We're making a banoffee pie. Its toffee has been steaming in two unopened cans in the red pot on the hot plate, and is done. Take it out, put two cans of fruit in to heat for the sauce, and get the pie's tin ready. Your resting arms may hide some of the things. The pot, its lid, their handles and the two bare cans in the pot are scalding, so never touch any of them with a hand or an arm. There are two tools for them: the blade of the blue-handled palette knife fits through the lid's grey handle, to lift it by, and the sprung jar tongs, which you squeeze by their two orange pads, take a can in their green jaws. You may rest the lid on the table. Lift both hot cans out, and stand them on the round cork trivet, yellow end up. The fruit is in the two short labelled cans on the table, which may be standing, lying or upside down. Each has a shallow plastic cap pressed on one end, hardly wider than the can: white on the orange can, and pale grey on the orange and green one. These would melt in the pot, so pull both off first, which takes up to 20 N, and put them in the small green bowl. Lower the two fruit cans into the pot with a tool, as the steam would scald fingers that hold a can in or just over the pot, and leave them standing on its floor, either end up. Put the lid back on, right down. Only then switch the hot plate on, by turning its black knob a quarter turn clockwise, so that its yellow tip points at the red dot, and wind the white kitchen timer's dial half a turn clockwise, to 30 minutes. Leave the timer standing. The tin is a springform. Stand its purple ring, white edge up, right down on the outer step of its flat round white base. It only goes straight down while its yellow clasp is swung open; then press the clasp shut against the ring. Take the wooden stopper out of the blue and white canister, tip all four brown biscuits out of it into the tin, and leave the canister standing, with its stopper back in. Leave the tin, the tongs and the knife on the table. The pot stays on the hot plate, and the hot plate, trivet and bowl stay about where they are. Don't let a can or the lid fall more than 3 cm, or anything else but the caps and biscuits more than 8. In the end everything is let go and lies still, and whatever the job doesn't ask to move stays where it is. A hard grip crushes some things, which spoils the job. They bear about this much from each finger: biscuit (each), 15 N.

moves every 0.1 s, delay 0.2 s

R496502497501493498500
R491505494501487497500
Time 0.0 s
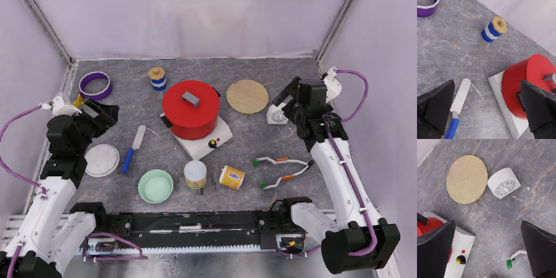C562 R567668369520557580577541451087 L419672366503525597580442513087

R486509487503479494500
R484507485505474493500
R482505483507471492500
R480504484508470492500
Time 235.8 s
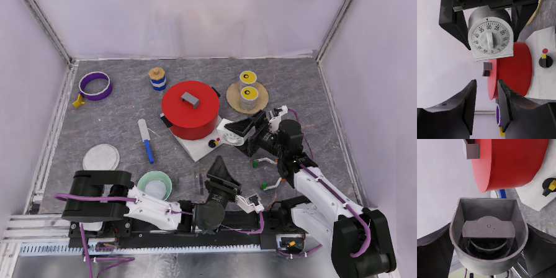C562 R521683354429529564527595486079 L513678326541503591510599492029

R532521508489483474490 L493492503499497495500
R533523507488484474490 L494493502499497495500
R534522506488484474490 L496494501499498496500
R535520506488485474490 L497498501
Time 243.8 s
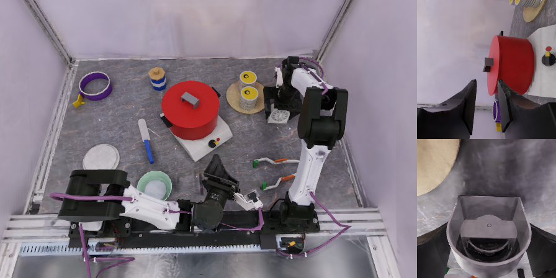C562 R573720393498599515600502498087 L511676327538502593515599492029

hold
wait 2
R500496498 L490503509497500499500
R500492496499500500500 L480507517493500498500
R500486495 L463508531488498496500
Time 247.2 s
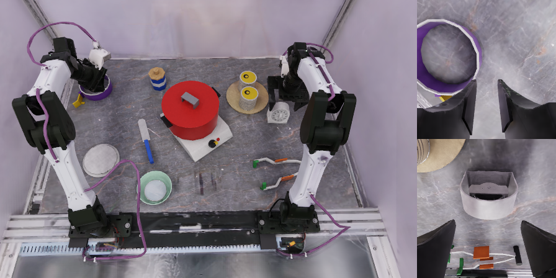C562 R573704392498599516600502498087 L394704419527582550582507443029

R500504499 L505493500498502496500
R500504499 L508491496499503496500
R500502499 L508489497500503496500
L508489499501503497500
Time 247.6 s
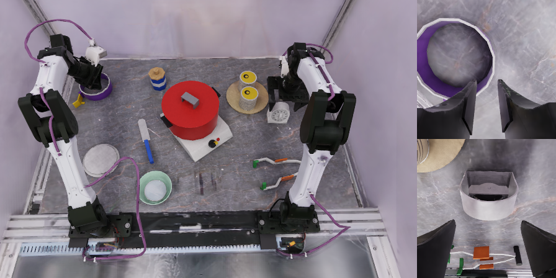C562 R573704391498599516600502498087 L390706422528584547583503444029

L508488500502503497500
L506489501502502498500
L504491501
L502492502
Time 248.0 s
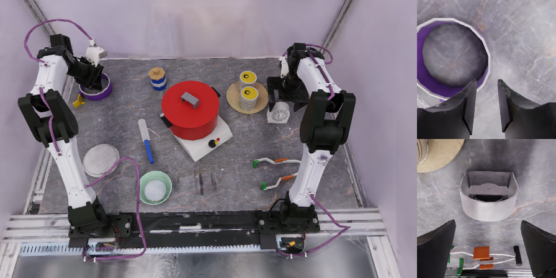C562 R573704391498599515600502498087 L391706421531584546582501443029

L501493502
L501495501
L501497500
hold
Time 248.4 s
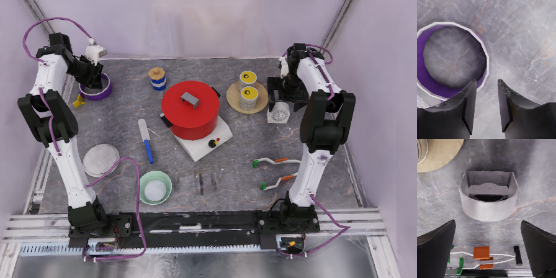C562 R573705391498599515600502498087 L391704422532583546582500443029

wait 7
L502505504501500500500
L504512509502500501500
L506520511
L506526511
L504526509
L501527508
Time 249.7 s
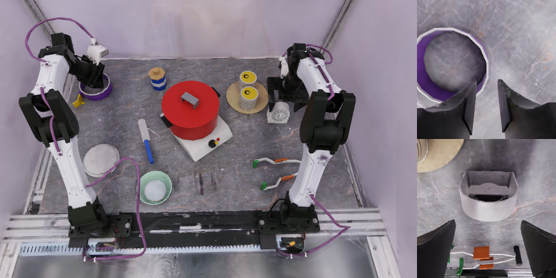C562 R573705391498599515600502498087 L393705423532582547581502441029

L499527507
L499528505
L499528504498498500500
L500530503497498499500
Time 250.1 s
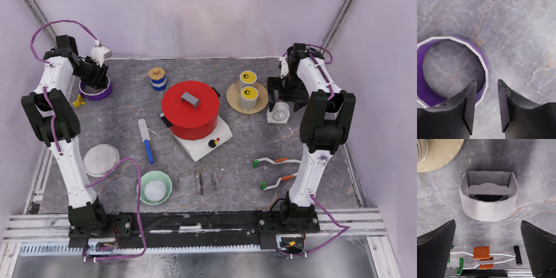C562 R573705391498599515600502498087 L395708425533581549580504441029

L500530502496498499500
L500532502496498499500
L500532501495498499500
L500532500495498499500
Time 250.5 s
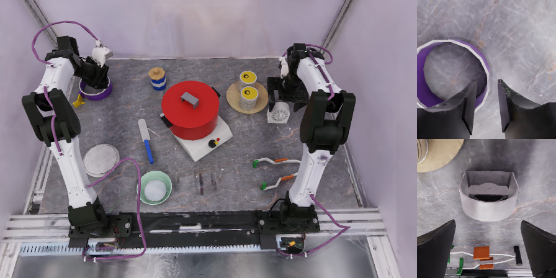C562 R573705391498599515600502498087 L395708426532580550580505440029

L500532499494498499500
L500530499495498499500
L500529499495498499500
L499529499495498499500
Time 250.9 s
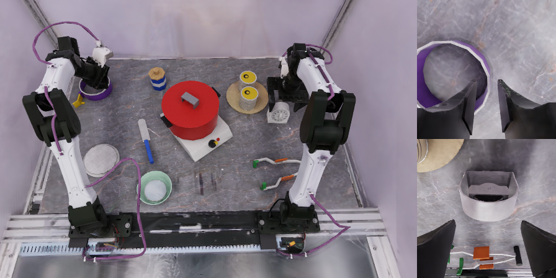C562 R573705391498599515600502498087 L395709426532580550580505440029

L499527498495498499500
L500520497496498500500
L499507499
L498497502
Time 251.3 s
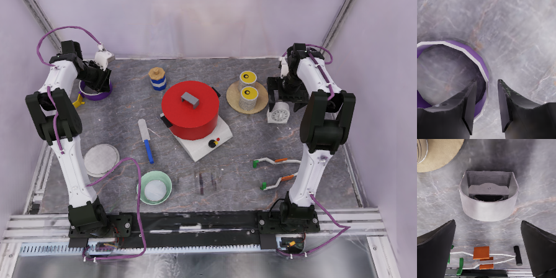C562 R573705391498599515600502498087 L395716426533582547581502441029

L498493503
L498493503
L499493502
L499493502
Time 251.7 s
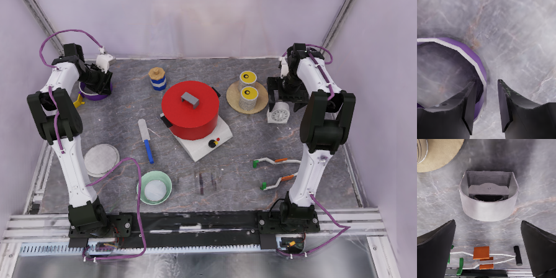C562 R573705391498599515600502498087 L395718425532583546581501442029

L500494502
L500494502
L500494502
L500494502
L500494502
L500494501
L500495500
L500496500
L500496500
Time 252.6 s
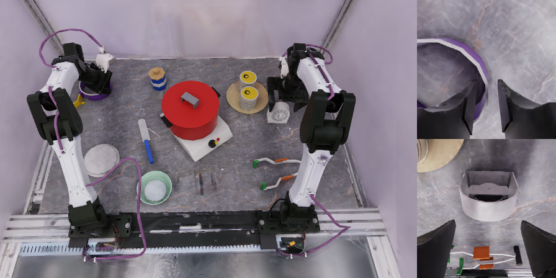C562 R573705391498599515600502498087 L395718426532582547581502442029

L500496500500500500470
L500496500500500500470
L500497500500500500481
hold
hold
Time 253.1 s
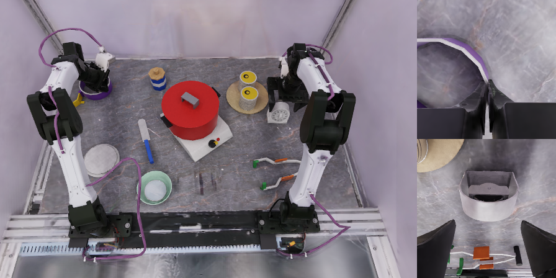C562 R573705391498599515600502498087 L395717426532582547581502442003

hold
hold
hold
hold
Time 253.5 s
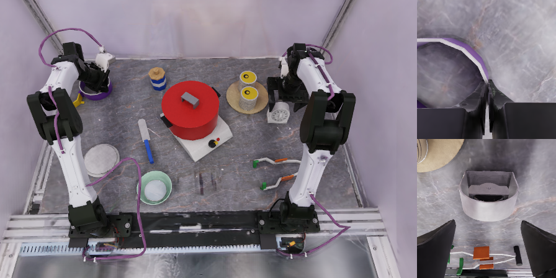C562 R573705391498599515600502498087 L395717425532583547581501442003

hold
L500494498500500499497
L501490496498500499497
L501475495
L501460496
L502453488501501500497
L503452478
L506460460499501499497
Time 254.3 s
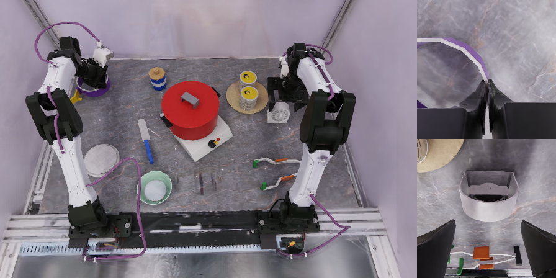C562 R573705391498599515600502498087 L395709426532582547581502442003

L507468449499502499497
L508484439497502499497
L507492441
L506500444
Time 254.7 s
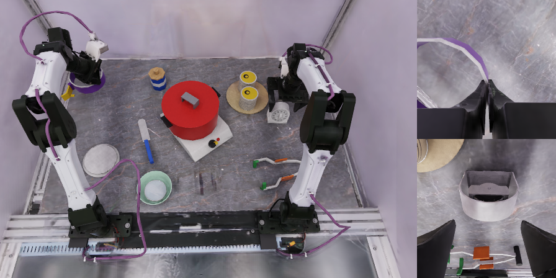C562 R573705391498599515600502498087 L397694415531582548581502442003

L505505445501503499497
L506509446501503499497
L506511447502503499497
L506515446502503499497
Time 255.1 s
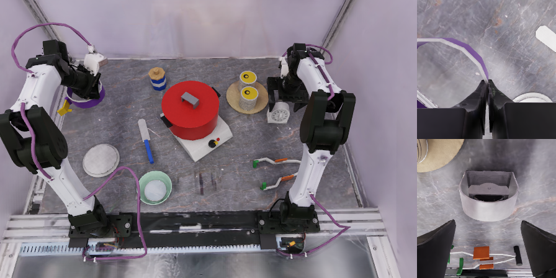C562 R573705391498599515600502498087 L402690392532583545581501441003

L508518445501503498497
L509521446501503498497
L509523447500504498497
L511526446500504498497
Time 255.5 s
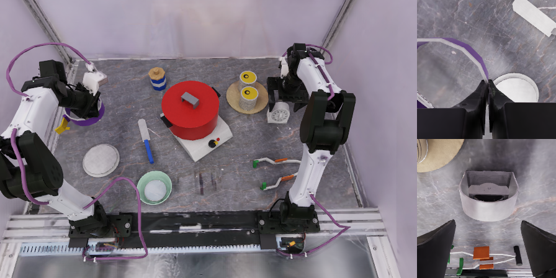C562 R573705391498599515600502498087 L405691375532583545580502440003

L511527445499504497497
L512529444499503497497
L513529443498503497497
L512527451498503497497
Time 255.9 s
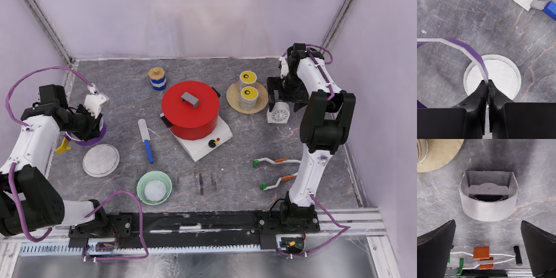C562 R573705391498599515600502498087 L408696357532583545579502439003

L511525458497503497497
L508521473496503496497
L506519482495503496497
L505517490494502496497
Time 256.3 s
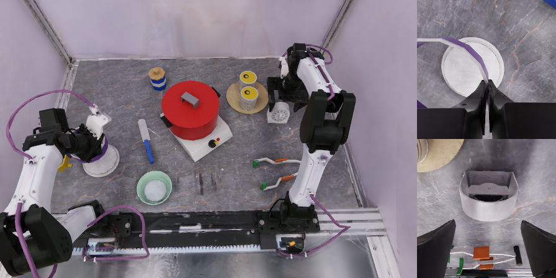C562 R573705391498599515600502498087 L411699344532582548579506439003

L505517492494502496497
L505517492494502496497
L504517492494502496497
L504515493495502496497
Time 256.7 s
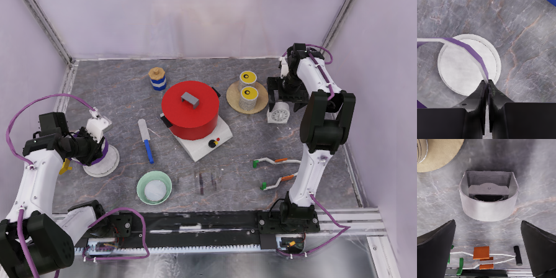C562 R573705391498599515600502498087 L411699342532582548579505438003

L502509496497501497497
L502503499
hold
hold
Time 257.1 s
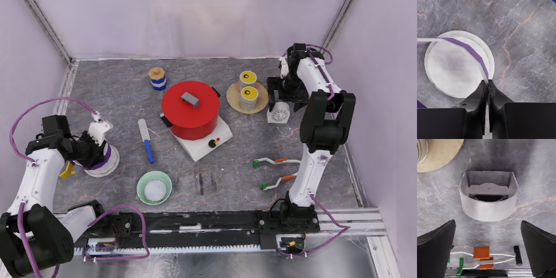C562 R573705391498599515600502498087 L412704340535583543578500437003

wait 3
L500502501
L500504502501499501497
L501508503
L501510503
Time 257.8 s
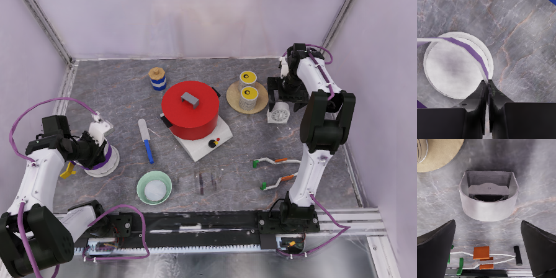C562 R573705391498599515600502498087 L413704340536583543578499437003

L501507504
L501506505502498501497
L500505505502497501497
L501506504501497501497
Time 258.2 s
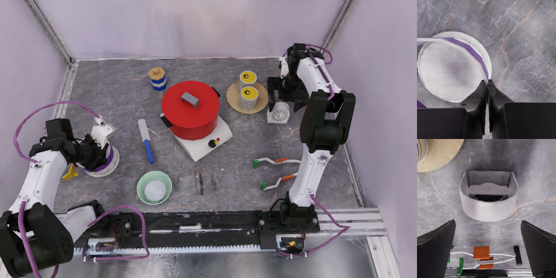C562 R573705391498599515600502498087 L413707340537583543577499436003

L501507502501497502497
L501506502500498502497
L500504502500498502497
L498501503501497502497
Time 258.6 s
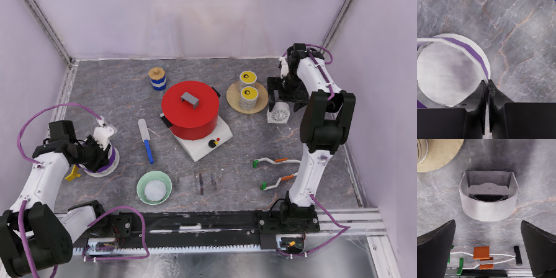C562 R573705391498599515600502498087 L415710339537582543577498436003

L497500504501497502497
L496500503500497502497
L496499503500497502497
L496499503500497502497
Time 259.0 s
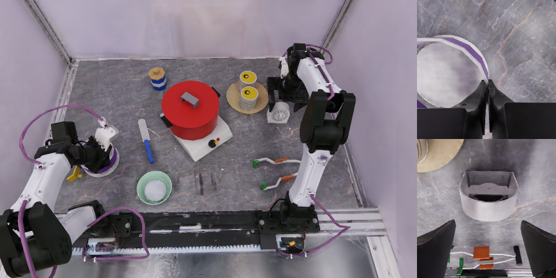C562 R573705391498599515600502498087 L415710339538582543577498436003

L497499503501497502497
L497499502
L498499502
hold
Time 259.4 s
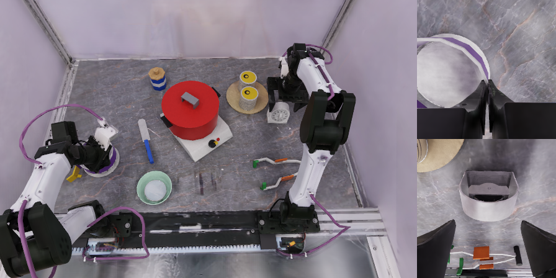C562 R573705391498599515600502498087 L415710340536582544578499438003

hold
hold
hold
hold
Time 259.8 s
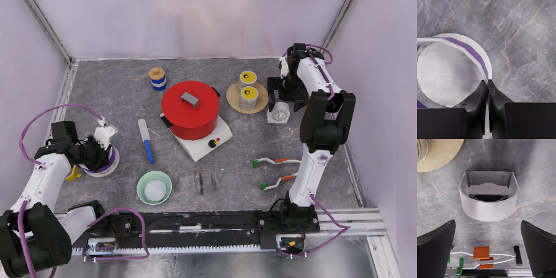C562 R573705391498599515600502498087 L414710340535583545579500439003

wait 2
L502503499
L503505499
L503505499
L502502500
hold
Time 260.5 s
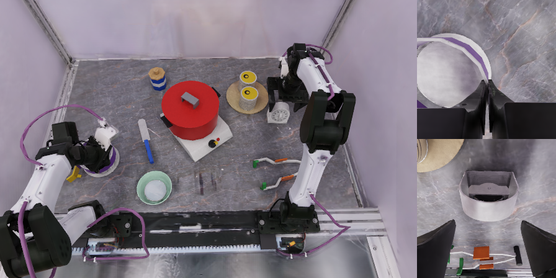C562 R573705391498599515600502498087 L415711340535583544579500438003

hold
hold
hold
hold
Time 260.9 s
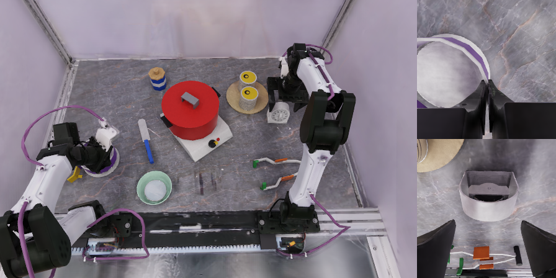C562 R573705391498599515600502498087 L415711340535582545579500438003

L499501501
L499503502
L499505502
L499508501
L500511500
L500511500
L499511500
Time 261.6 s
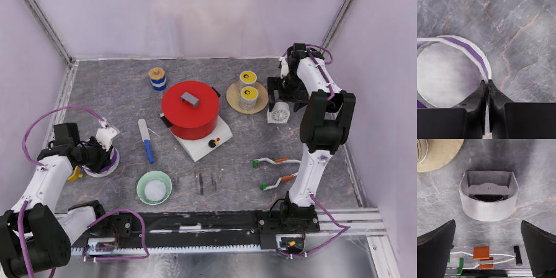C562 R573705391498599515600502498087 L415712340535582545579501438003

L499510501
L500510500
L500509500
L500506499
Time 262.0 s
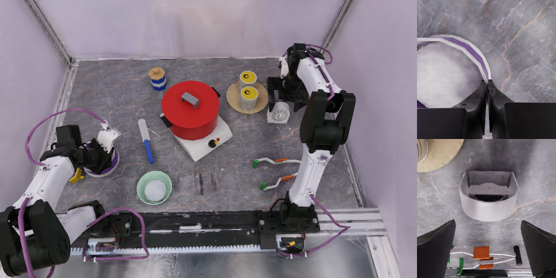C562 R573705391498599515600502498087 L415715340535582545579500438003

L500504500
L500502500
L500502500
L500502499
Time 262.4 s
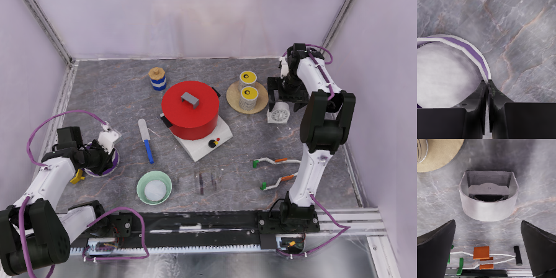C562 R573705391498599515600502498087 L415717340535582545579501438003

L500502499
L500502499
hold
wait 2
L500501500499501499514
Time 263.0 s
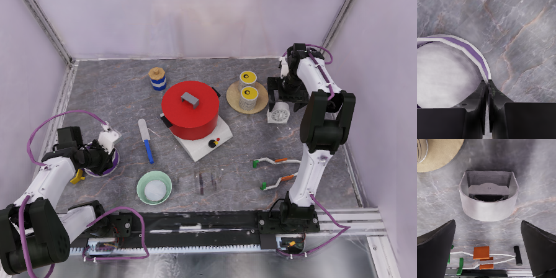C562 R573705391498599515600502498087 L415717340535582545579501438003

L500501500499501499511
L500501500499500499510
L501498501
L500497501
L500497501
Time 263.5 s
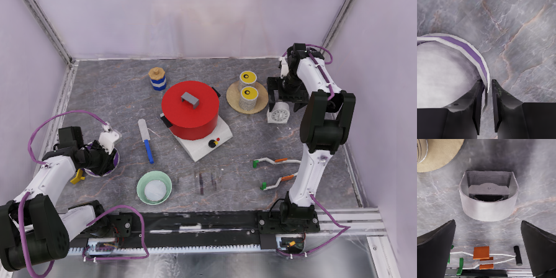C562 R573705391498599515600502498087 L415718340535583543579499438014

L500497501
L501497501
L501498501
hold
hold
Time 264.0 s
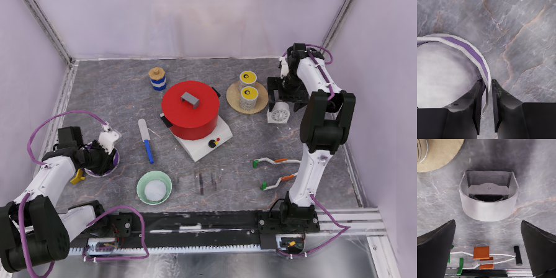C562 R573705391498599515600502498087 L415717340535583544579500438014

hold
hold
L500493494498501500500
L499487489497502500500
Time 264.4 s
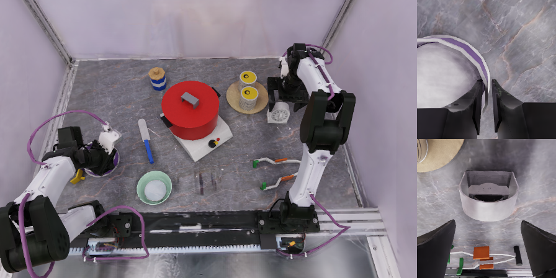C562 R573705391498599515600502498087 L415717340536582544578499438014

L496474484496502500500
L494463482497503499500
L489452479496504500500
L486446474495505500500
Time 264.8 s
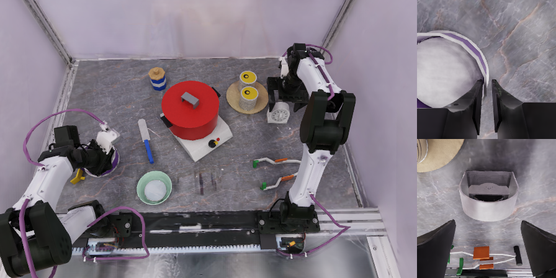C562 R573705391498599515600502498087 L414713338535583544578500438014

L476448474495507501500
L469452474495508502500
L463488476494509504507
L462520480494511505507
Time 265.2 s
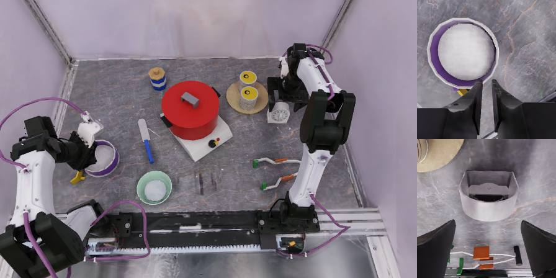C562 R573705391498599515600502498087 L405695336532582547578505438014

L465548477492511503506
L466559476492511502500
L467542476493508502500
L466521477495506503500
